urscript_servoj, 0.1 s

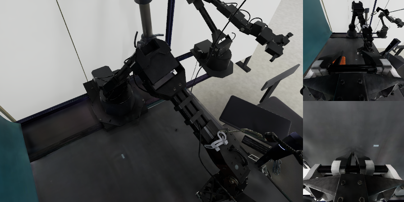R joints 14 35 -5 0 60 15, -122 -9 14, 1 0 -100, 100 -1 1, 6. L joints -1 -55 69 -2 -15 1, -5 182 274, -2 -98 -21, -100 1 2, 66. Camera 123 11 689, -30 -52 -80, -86 51 0
servoj([0.2523, 0.6074, -0.0824, 0.0014, 1.0489, 0.2642]) # right
rq_move(231) # right
servoj([-0.0148, -0.9568, 1.1970, -0.0303, -0.2695, 0.0094]) # left
rq_move(0) # left

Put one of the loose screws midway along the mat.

servoj([0.2476, 0.6098, -0.0787, 0.0113, 1.0412, 0.2549]) # right
rq_move(173) # right
